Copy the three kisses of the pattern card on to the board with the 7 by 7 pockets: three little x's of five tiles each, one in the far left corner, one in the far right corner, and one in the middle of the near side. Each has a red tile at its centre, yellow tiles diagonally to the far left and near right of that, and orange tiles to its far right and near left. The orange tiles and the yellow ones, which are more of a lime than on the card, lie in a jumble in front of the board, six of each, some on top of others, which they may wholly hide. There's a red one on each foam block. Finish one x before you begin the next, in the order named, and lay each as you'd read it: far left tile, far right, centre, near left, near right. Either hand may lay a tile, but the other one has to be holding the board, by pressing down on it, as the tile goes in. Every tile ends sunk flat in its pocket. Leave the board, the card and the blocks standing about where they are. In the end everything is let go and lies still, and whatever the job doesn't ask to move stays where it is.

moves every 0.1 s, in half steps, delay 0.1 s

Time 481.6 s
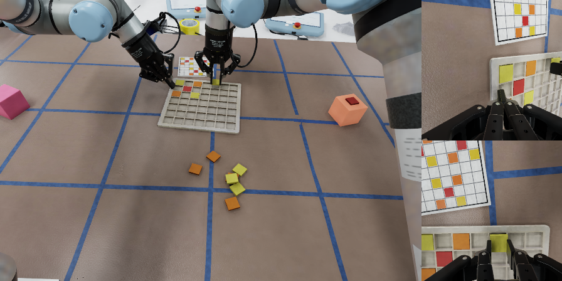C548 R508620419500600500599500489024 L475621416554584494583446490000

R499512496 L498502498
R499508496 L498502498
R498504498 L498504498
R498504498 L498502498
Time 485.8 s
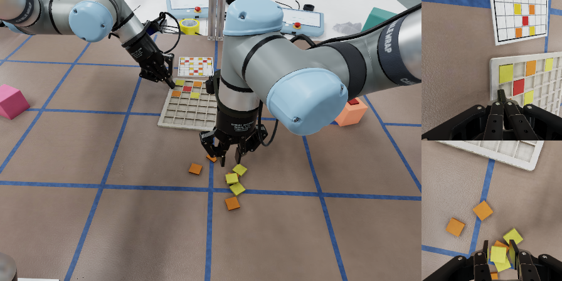C548 R514615334499600500598500521033 L475621416554584494583446490000

R513504364500486500500 L498504498
R511504404498490500500 L498504498
R506504442498494498500 L498504498
R505504466 L498504498
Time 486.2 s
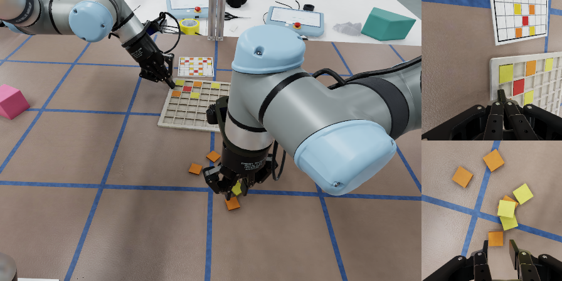C548 R515615316499600500596500527033 L475621416554584494583446490000

R502504482 L498504498
R502504490 L498504498
R501502494 L498504498
R503502497 L498504498
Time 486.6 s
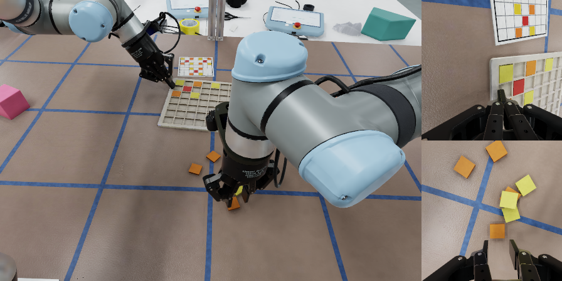C548 R516615314500600500596500528033 L475621416554584494583446490000

R503502497 L498504498
L498504498
L498504498
L498504498
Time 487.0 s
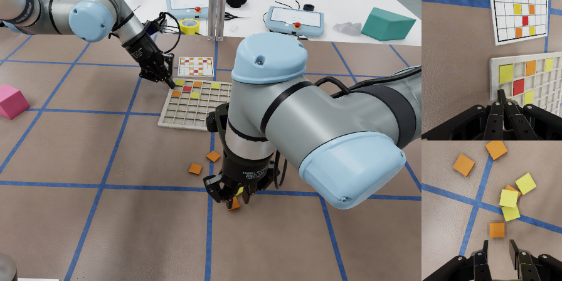C548 R516616313501600500596500528033 L475621416554584494583446490000

L498504498
L498504498
R496510507 L498504498
R495520515 L498504498
R492532519 L498506498
R491538523 L498506498
R492536519 L498506498
R495534513 L498506498
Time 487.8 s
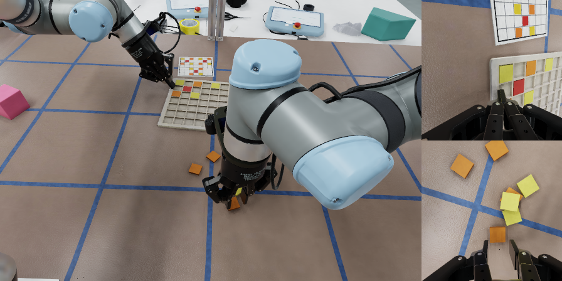C548 R515619315501600500596500528033 L475621416554584494583446490000

R496528509 L498506498
R497524505 L498506498
R500518502 L498506498
R500514500 L498506498
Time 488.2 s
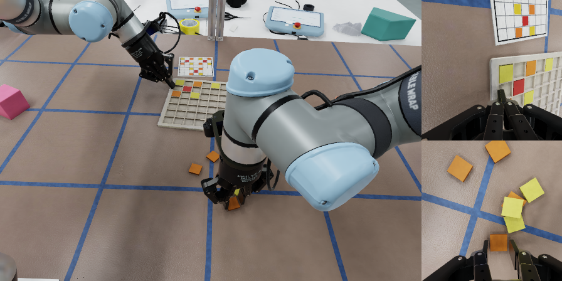C548 R515622316500600500596500528033 L475621416554584494583446490000

R500510500 L498506498
R500506500 L498504498
L498504498
L498504498
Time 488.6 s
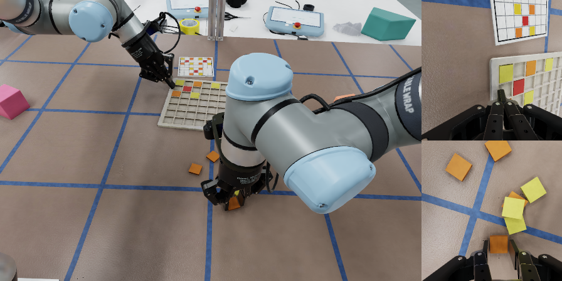C548 R515623316500600500596500528033 L475621416554584494583446490000

L498504498
L498504498
L498504498
L498504498
R500500500500500502467 L498504498
R500500500500500502467 L498504498
R500500500500500502467 L498504498
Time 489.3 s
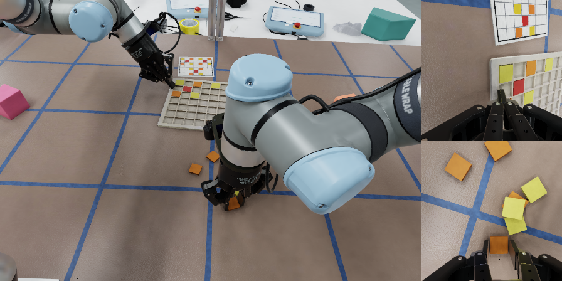C548 R515624316500600500596500528033 L475621416554584494583446490000

L498504498
R500498500502500500476 L498504498
R500498500502500500476 L498504498
R500498500502500500476 L498504498
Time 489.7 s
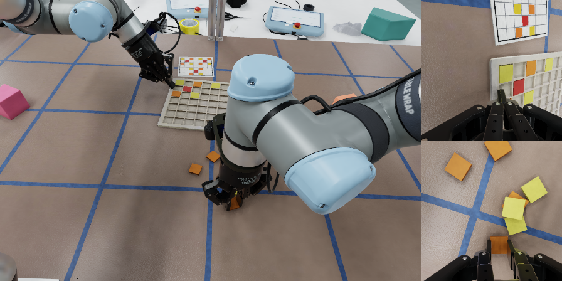C548 R515624316500600500596501528025 L475621416554584494583446490000

L498504498
L498504498
L498504498
L498504498
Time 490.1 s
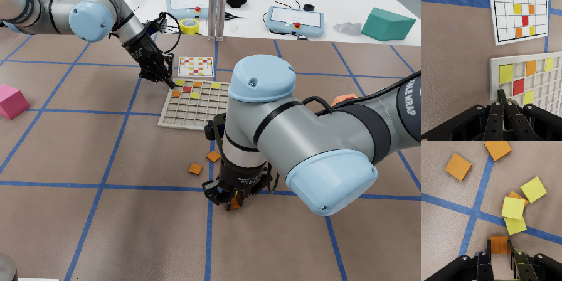C548 R515624316499600500596500528025 L475621416554584494583446490000

L498504498
L498504498
R500496500 L498504498
R500492500 L498504498
R499476504 L498504498
R500460508 L498504498
R501452535498504500490 L498504498
R503448560498506500490 L498504498
R508458604498512500490 L498504498
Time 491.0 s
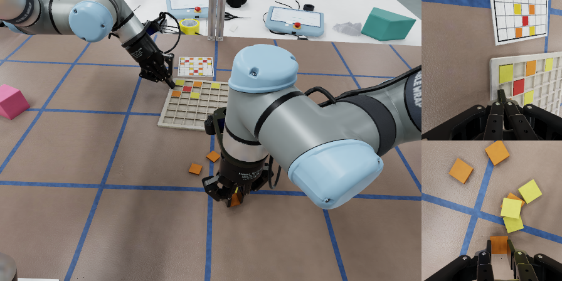C548 R515619318500600500596500528025 L475621416554584494583446490000

R511470639500516500490 L498504498
R512482672500520500490 L498504498
R515492694500522500490 L498504498
R517498706500522500490 L498504498
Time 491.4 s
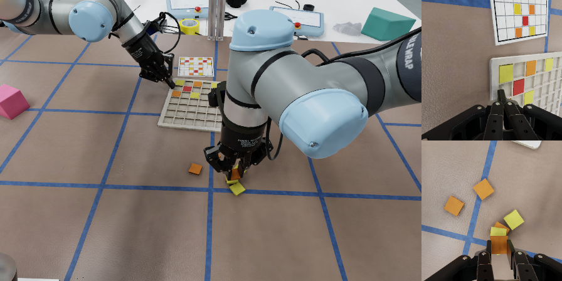C548 R516615332500600500598500522025 L475621416554584494583446490000

R517500714498524500490 L498504498
R519502717498524500490 L498504498
R518502719498524500490 L498504498
R520502719498524500490 L498504498
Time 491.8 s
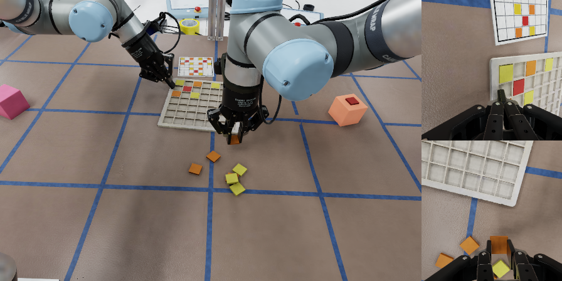C548 R517615357500600500599500513025 L475621416554584494583446490000

R520502719500524500490 L498504498
R520504719500526500490 L498504498
R518504719500526500490 L498504498
R518506711500524500490 L498504498
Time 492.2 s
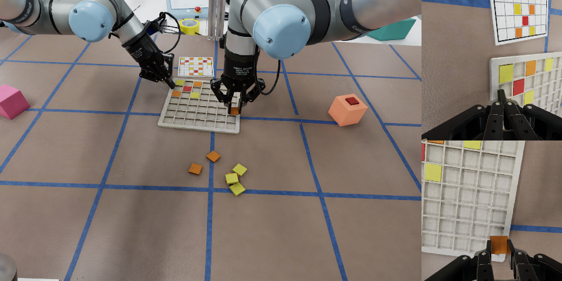C548 R520615387500600500600500501025 L475621416554584494583446490000

R518508702498524500490 L498504498
R516520671498520502490 L498504498
R514532642498516502490 L498504498
R509534598500512502490 L498504498
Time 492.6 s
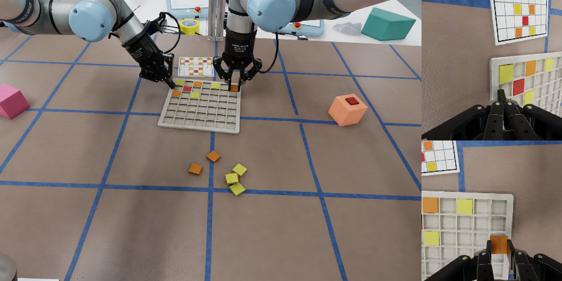C548 R521616407500600500600500493025 L475621416554584494583446490000

R507534563500508500490 L498504498
R505526536 L498504498
R504518519 L498504498
R504512511 L498504498
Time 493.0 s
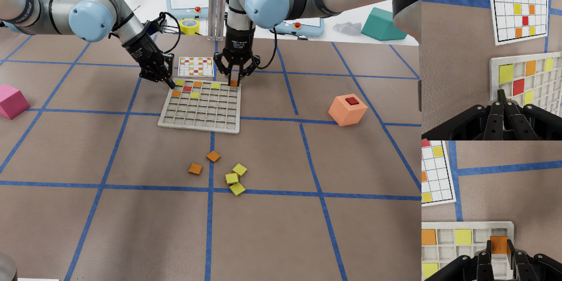C548 R522619417500600500599500489025 L475621416554584494583446490000

R503508507 L498504498
R502504502 L498504498
L498504498
L498504498
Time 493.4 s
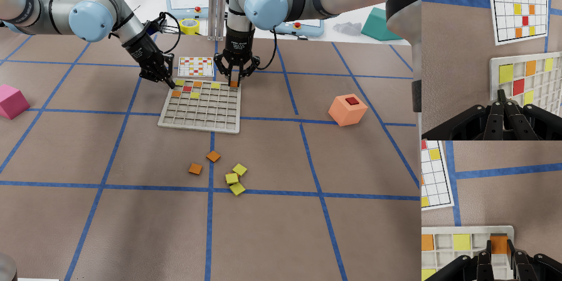C548 R522620418500600500599500488025 L475621416554584494583446490000

L498504498
L498504498
R500502498 L498504498
R500506498 L498504498
R500510498 L498504498
R500512500 L498504498
R500512500 L498504498
R500512498 L498504498
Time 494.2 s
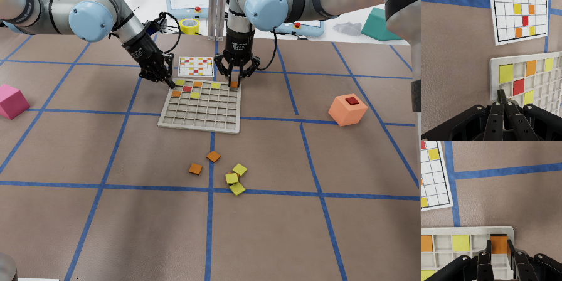C548 R522621418500600500599500488025 L475621416554584494583446490000

R500510498 L498504498
R500506498 L498504498
R500504498 L498504498
L498504498
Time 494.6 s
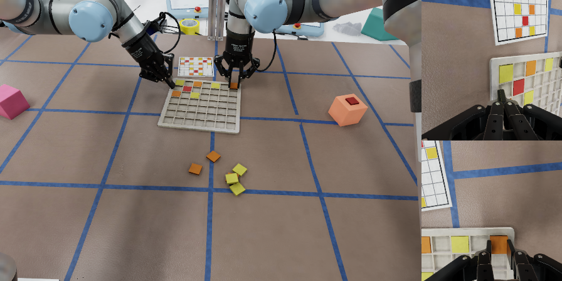C548 R522622418500600500599500488025 L475621416554584494583446490000

L498504498
L498504498
L498504498
L498504498
L498504498
R500500500500500500514 L498504498
R500500500500500500508 L498504498
R500500500500500500508 L498504498
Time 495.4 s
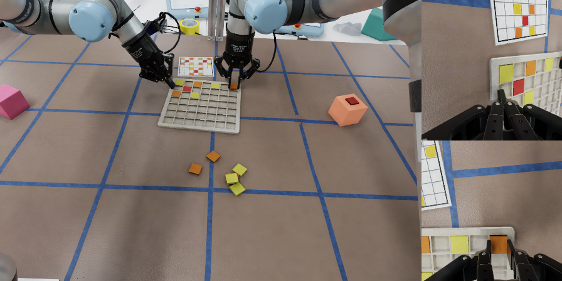C548 R522622418500600500599500488025 L475621416554584494583446490000

R500500500500500500508 L498504498
L498504498
L498504498
L498504498
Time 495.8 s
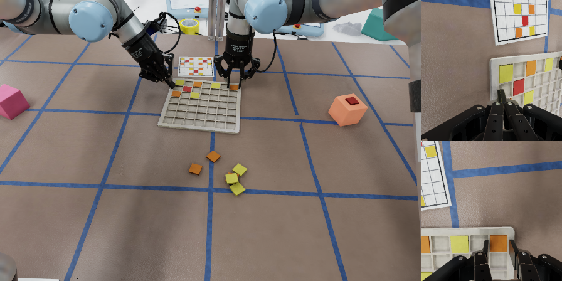C548 R522622417500600500599500488032 L475621416554584494583446490000

L498504498
L498504498
L498504498
L498504498
L498504498
R500496500 L498504498
R500494500 L498504498
R507476497500498500500 L498504498
R516458493 L498504498
R547428480500494500500 L498504498
R577404466500490500500 L498504498
R620392448500484500500 L498504498
R652388433500480500500 L498504498
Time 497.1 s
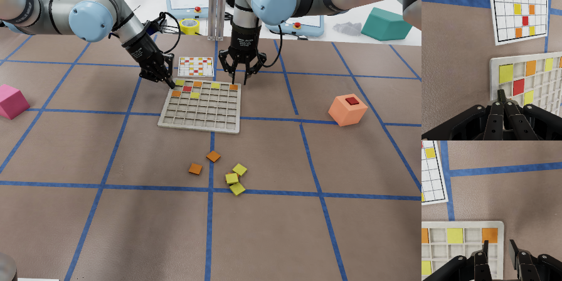C548 R527616415500600499600500491032 L475621416554584494583446490000

R677402422502478500500 L498504498
R690420414502476500500 L498504498
R698444410502474500500 L498504498
R701464411502474500500 L498504498
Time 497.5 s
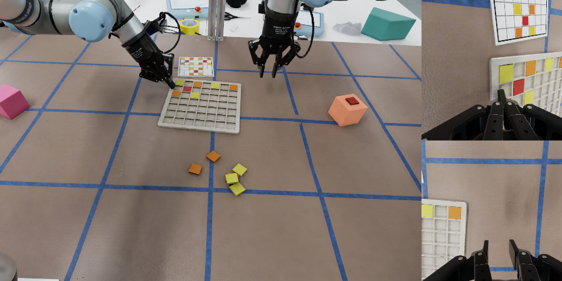C548 R550603406500600499600500501032 L475621416554584494583446490000

R702478409502474500500 L498504498
R704488409500474500500 L498504498
R702492409500474500500 L498504498
R698494410500476500500 L498504498
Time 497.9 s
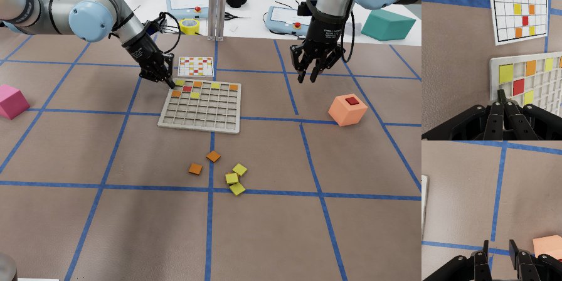C548 R572601396500600499599500510032 L475621416554584494583446490000

R675496419502478500500 L498504498
R654496429502480500500 L498504498
R611496448502486500500 L498504498
R577496464502490500500 L498504498
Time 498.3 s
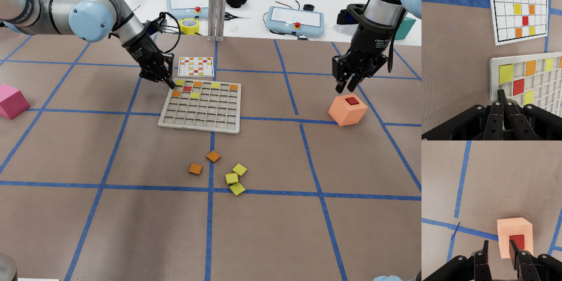C548 R593601386500600499598501520032 L475621416554584494583446490000

R545496479500494500500 L498504498
R525496489 L498504498
R513496495 L498504498
R507496497 L498504498
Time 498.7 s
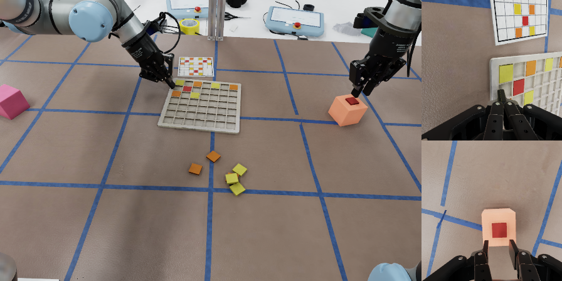C548 R601601383499600500597501523032 L475621416554584494583446490000

R504498499 L498504498
R502498498 L498504498
L498504498
L498504498
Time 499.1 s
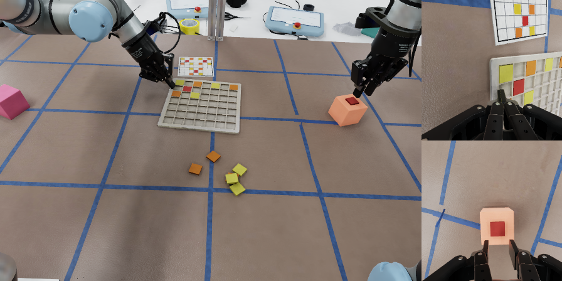C548 R601601383499600500597501523032 L475621416554584494583446490000

L498504498
L498504498
L498504498
R496512509500498500500 L498504498
R494522517500496500500 L498504498
R493534521 L498504498
R495542525502494500500 L498506498
R496540520 L498506498
R497538516 L498506498
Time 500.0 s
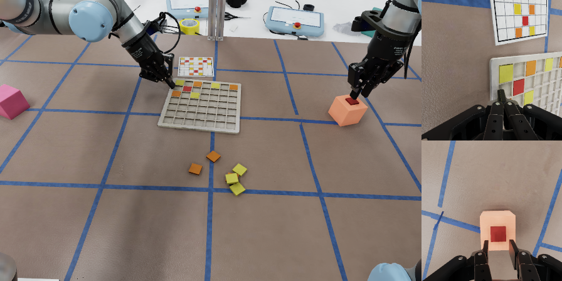C548 R601604385500600500597501525032 L475621416554584494583446490000

R498530510 L498506498
R497526503 L498506498
R498520502 L498506498
R498516502 L498506498
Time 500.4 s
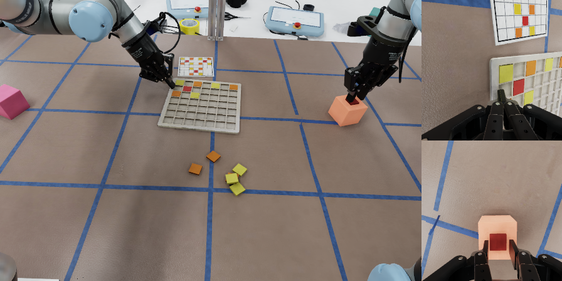C548 R601607386500600500597500526032 L475621416554584494583446490000

R498512502 L498506498
R498508500 L498504498
R498506500 L498504498
R498504500 L498504498
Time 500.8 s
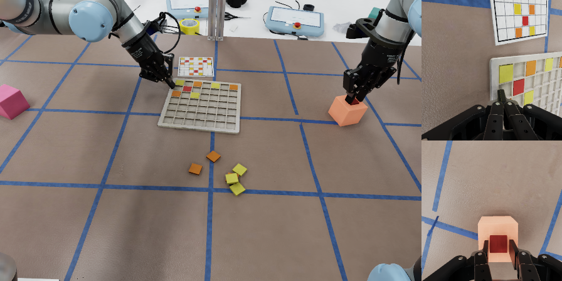C548 R601609386500600500597500526032 L475621416554584494583446490000

L498504498
L498504498
L498504498
L498504498
L498504498
L498504498
R502500500500500498467 L498504498
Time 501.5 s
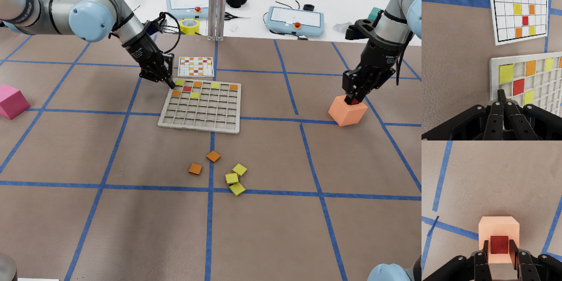C548 R600609386499600500597501526032 L475621416554584494583446490000

R502500500500500500467 L498504498
R502500500500500498467 L498504498
L498504498
R500500500498500500476 L498504498
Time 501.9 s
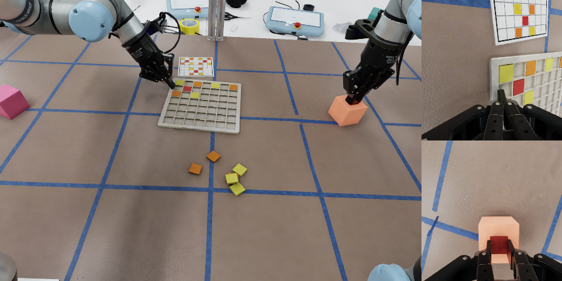C548 R600609386500600500597500526025 L475621416554584494583446490000

R500500500498500500476 L498504498
R500500500500500500476 L498504498
L498504498
L498504498
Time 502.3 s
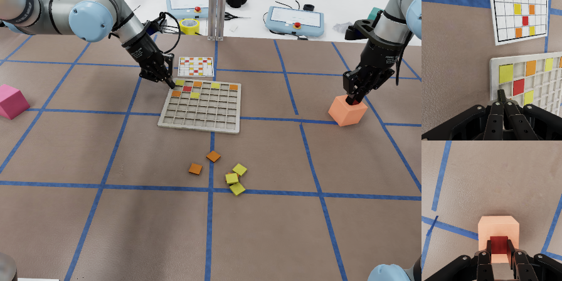C548 R600609386500600500597500526025 L475621416554584494583446490000

L498504498
L498504498
L498504498
L498504498
R500494500 L498504498
R500488500 L498504498
R496476501 L498504498
R492464500 L498504498
R467462509500504500490 L498504498
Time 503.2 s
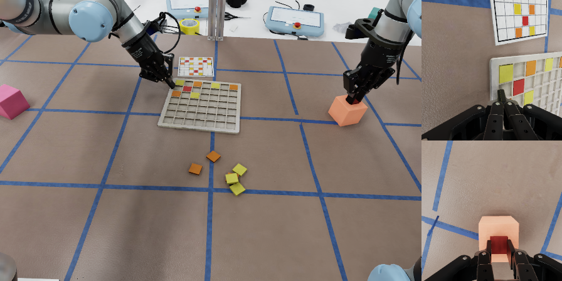C548 R600608386500600500597500526025 L475621416554584494583446490000

R443466518500508500490 L498504498
R400476529498514500490 L498504498
R364486540498518500490 L498504498
R334492550498520500490 L498504498
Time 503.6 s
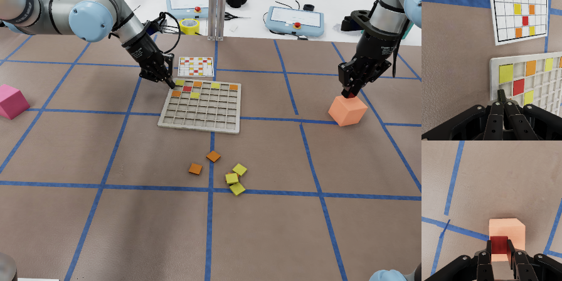C548 R594604388500600500597500523025 L475621416554584494583446490000

R312498556498524500490 L498504498
R299500559500524500490 L498504498
R291500559500526500490 L498504498
R289504559500526500490 L498504498
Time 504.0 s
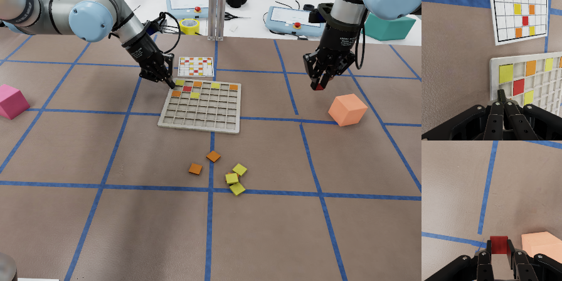C548 R573603394500600500599500514025 L475621416554584494583446490000

R286508560498526500490 L498504498
R286524560498526500490 L498504498
R284540560498526500490 L498504498
R293564558498526500490 L498504498
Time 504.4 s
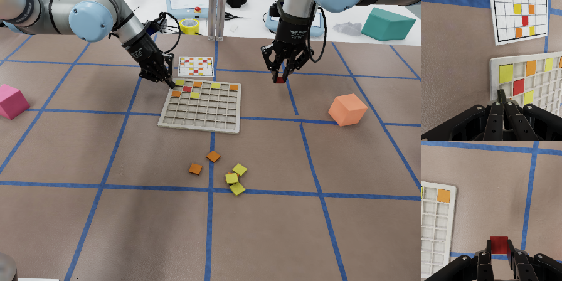C548 R548604402500600500600500503025 L475621416554584494583446490000

R300582555498524500490 L498504498
R331588545500522500490 L498504498
R359588537500518500490 L498504498
R400570526500512500490 L498504498
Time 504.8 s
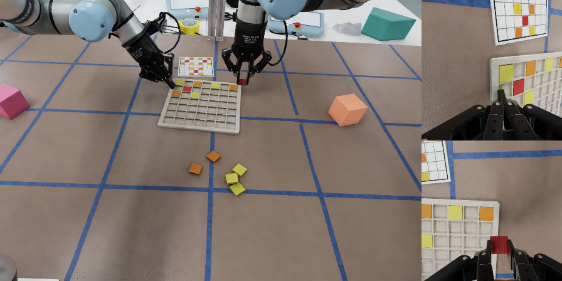C548 R522614409500600499600500492025 L475621416554584494583446490000

R435552517500508500490 L498504498
R463534510 L498504498
R480520506 L498504498
R489512502 L498504498
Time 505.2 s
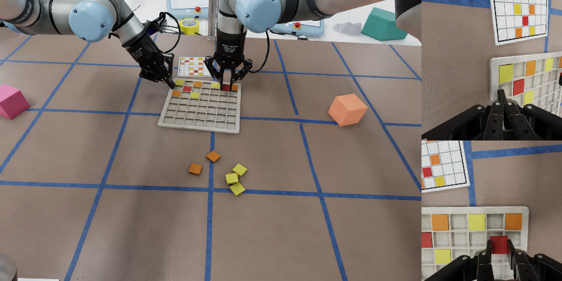C548 R515619411499600500599500489025 L475621416554584494583446490000

R494506501 L498504498
R496504501 L498504498
L498504498
L498504498
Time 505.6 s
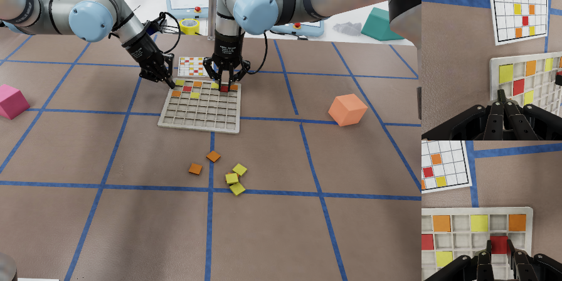C548 R514620411499600499599500489025 L475621416554584494583446490000

L498504498
L498504498
L498504498
L498504498
R502504498 L498504498
R504506499 L498504498
R504510499 L498504498
R504512499 L498504498
R502512498 L498504498
R502510500 L498504498
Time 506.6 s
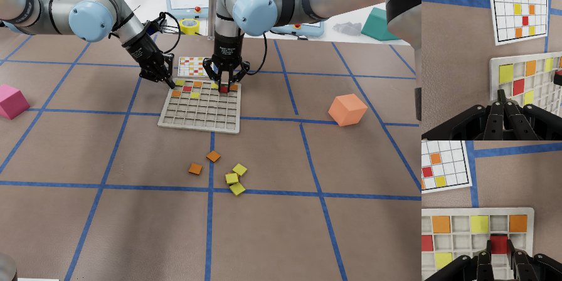C548 R514621411500600499599500489025 L475621416554584494583446490000

R502508500 L498504498
R502506500 L498504498
R502504500 L498504498
L498504498
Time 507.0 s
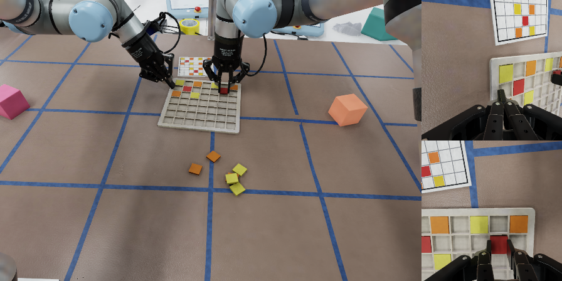C548 R514622411500600499599500489025 L475621416554584494583446490000

L498504498
L498504498
L498504498
L498504498
L498504498
R498500500 L498504498
L498504498
L498504498
L498504498
L498504498
L498504498
L498504498
L498504498
L498504498
L498504498
R500498500500500500514 L498504498
R500498500500500500508 L498504498
R500498500500500500508 L498504498
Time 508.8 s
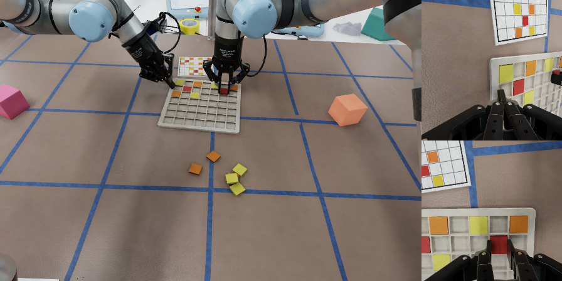C548 R514622411500600499599500489025 L475621416554584494583446490000

R500498500500500500508 L498504498
L498504498
L498504498
L498504498
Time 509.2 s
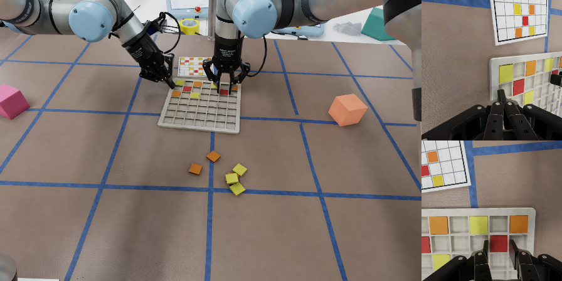C548 R514622411500600499599500489032 L475621416554584494583446490000

L498504498
L498504498
L498504498
L498504498
L498504498
R500494500 L498504498
R500488500 L498504498
R496472489 L498504498
R492458478 L498504498
R482458441500504500500 L498504498
R474464402500508500500 L498504498
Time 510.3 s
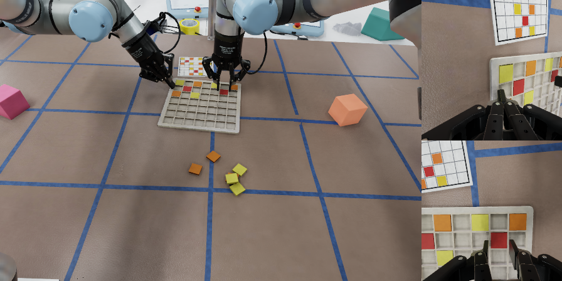C548 R514619410500600500599500489032 L475621416554584494583446490000

R461476357500512500500 L498504498
R452486324500514500500 L498504498
R445494298500516500500 L498504498
R443498283500516500500 L498504498
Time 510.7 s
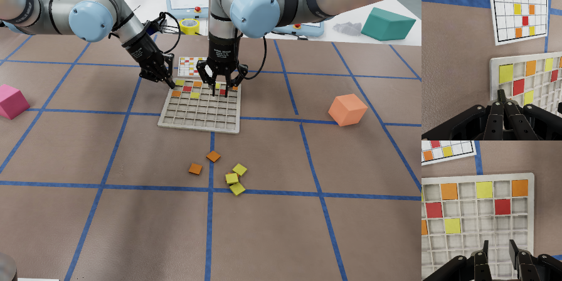C548 R509615396499600500599501484032 L475621416554584494583446490000

R442502277500518498500 L498506498
R441502272500518498500 L498506498
R443502273500518498500 L498506498
R442502275500518500500 L498506498
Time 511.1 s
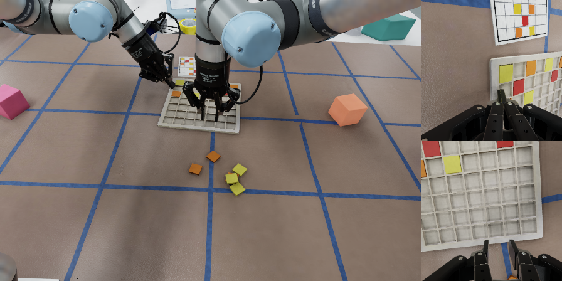C548 R501615366500600500597500476032 L475621416554584494583446490000

R450502297500516500500 L498506498
R455504320500514500500 L498506498
R468504366500510500500 L498506498
R478506405500506500500 L498504498
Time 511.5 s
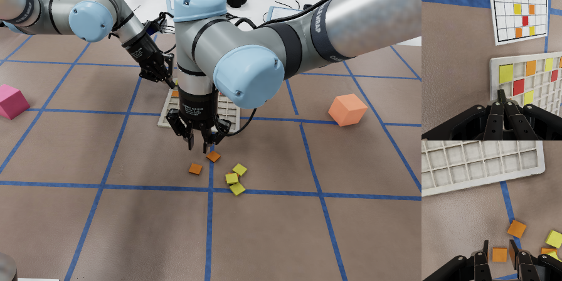C548 R495615345500600500596500471032 L475621416554584494583446490000

R488504442 L498504498
R495504468 L498504498
R498504483 L498504498
R500504492 L498504498
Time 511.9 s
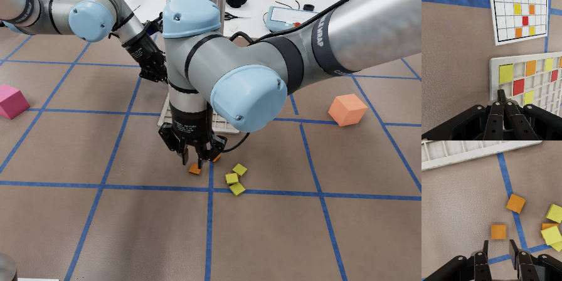C548 R493615336500600500595500469032 L475621416554584494583446490000

R501502496 L498504498
L498504498
L498504498
L498504498
